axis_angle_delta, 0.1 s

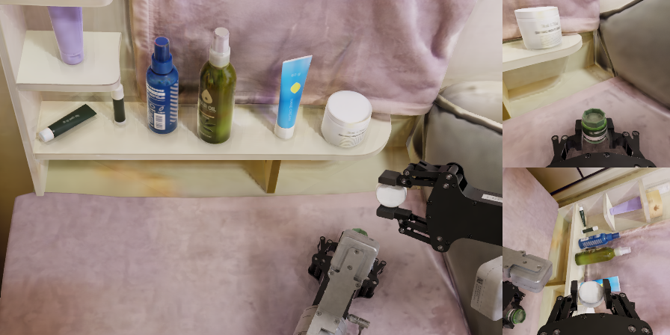R 405 -16 252, 48 82 -30, 43 8 90, 31. L 481 -31 30, 88 -43 -19, -44 -90 0, 29. Camera -5 206 809, 62 -10 -78, -5 -99 9

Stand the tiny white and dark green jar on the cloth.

right position: -0.3 -0.2 -0.5; rotation: -0.84 -0.48 -0.26 0.9; gripper: 0.0
left position: 0.0 0.0 -0.4; rotation: 0.64 0.75 0.16 0.2; gripper: 0.0
